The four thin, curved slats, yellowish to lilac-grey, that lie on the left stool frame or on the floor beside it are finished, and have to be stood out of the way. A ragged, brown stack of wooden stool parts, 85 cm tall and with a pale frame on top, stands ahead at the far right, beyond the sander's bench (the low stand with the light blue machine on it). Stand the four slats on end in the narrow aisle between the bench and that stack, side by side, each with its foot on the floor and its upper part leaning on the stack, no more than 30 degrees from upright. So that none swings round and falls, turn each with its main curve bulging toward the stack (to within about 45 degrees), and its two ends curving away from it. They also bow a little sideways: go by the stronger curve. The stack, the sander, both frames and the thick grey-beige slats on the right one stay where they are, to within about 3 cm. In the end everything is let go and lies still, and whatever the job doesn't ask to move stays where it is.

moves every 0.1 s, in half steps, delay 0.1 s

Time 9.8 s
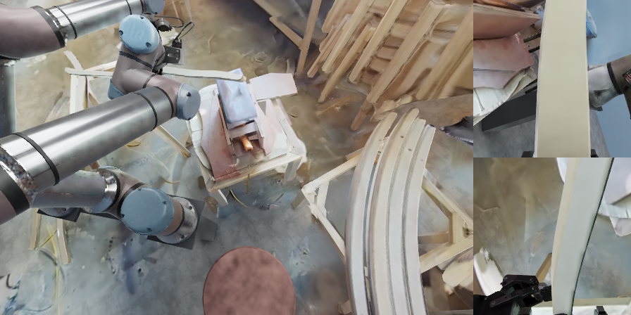C567 R419644399473579555486553416050 L408662408517543411469417454041

R478578549
R475584555
R475582553
R476568545
R482554537
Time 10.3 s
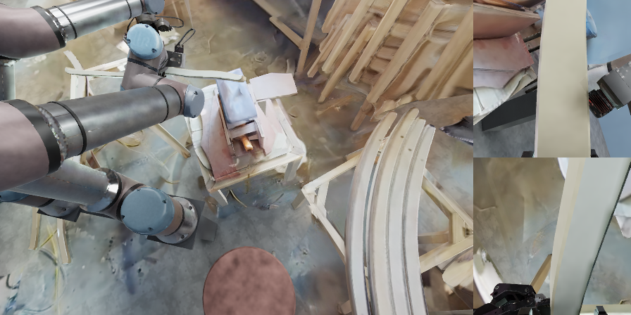C567 R416655405473579554485553416050 L408662408516543411469417454041

R487536525500498500492
R493522516500498500492
R496510510500498500460
R498504506500500500460
R498500504500500500460
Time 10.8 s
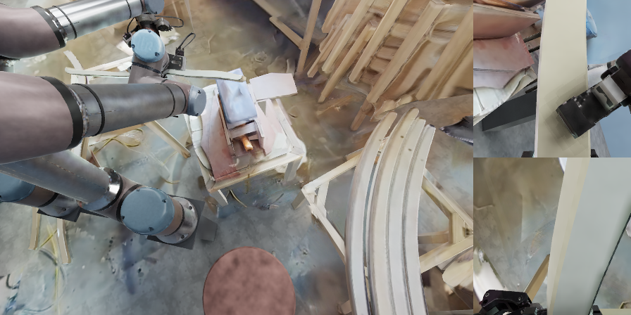C567 R414660409472579554486552416042 L408662408516544412469417453041

R500500502500500500460
R500498502500500500473
R500498502500500500474
R500498502500500500474 L500500498500500500522
L500500498500500500522
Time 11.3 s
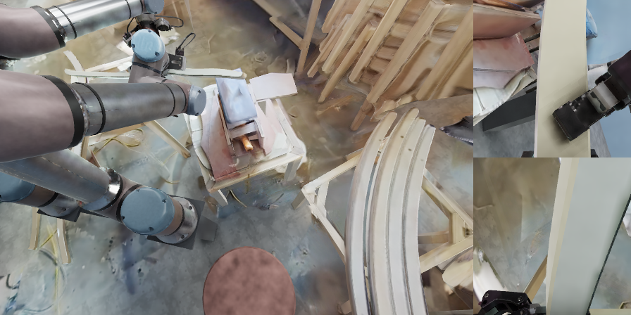C567 R414660409472580554486552416026 L408662408517544412469417453041

L498494510500500500522
L497490520500500500522
L488474551500502500520
L480464577
L438450583518510495500
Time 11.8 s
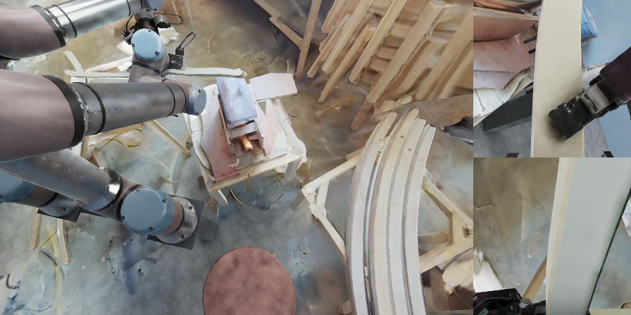C567 R414660409472580554486552416026 L407660411517544412469417453063

L398436583536518490500
L359438555557526485500
L331438528571534482500
R512500505500500498490 L315452493579538480500
R527500513500500496490 L306468467583542482500
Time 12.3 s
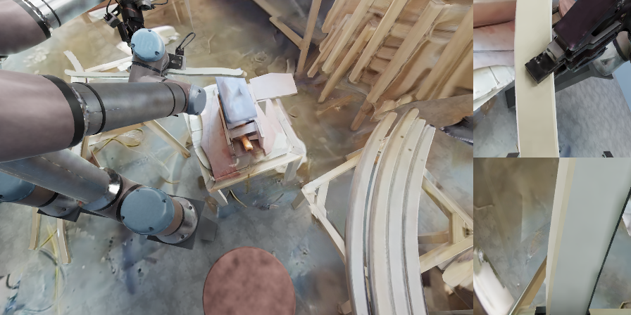C567 R414660409472580554486552416026 L392651421511560421459430441063

R566500531499500488490 L303486446583544482500
R601502549499502480490 L300498430585544484500
R648504571499502472490 L302516422583544486500
R686504587498502464490 L302528416584544488500
R715506596498502460490 L304546418584544490500
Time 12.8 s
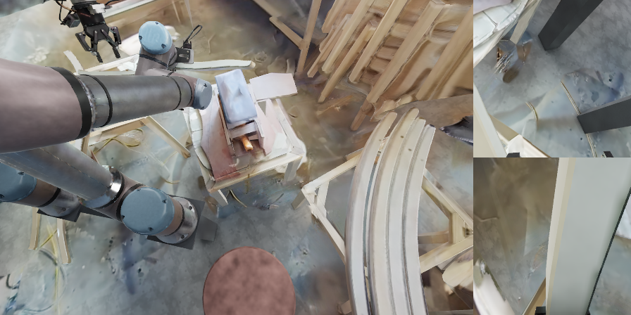C567 R425660415479581554489553416026 L363649413504588452439464429063

R733510601496504458490 L304560420584542492500
R743512598496504456490 L306580429584542496500
R749516598494504456490 L309594437582540498500
R751520594494504454490 L317606449578538504500
R753524592494502454490 L324612459574536506500
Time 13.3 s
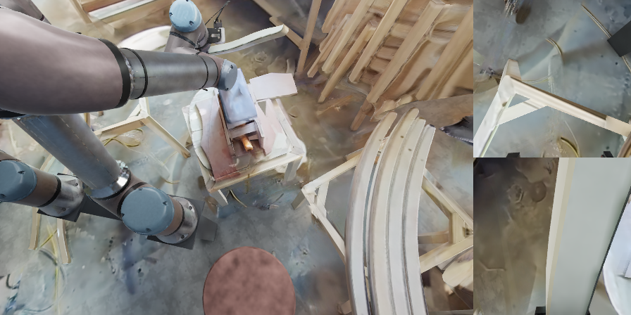C567 R459661430498585553500553415026 L333658402502600494423497437063

R753528588494502456490 L334614472569532513500
R755532588494502456490 L343614482565530515500
R755536586494502456490 L355612493557528519500
R754540584494502456490 L368608502551526524500
R754544580494502454490 L383608516543526528500
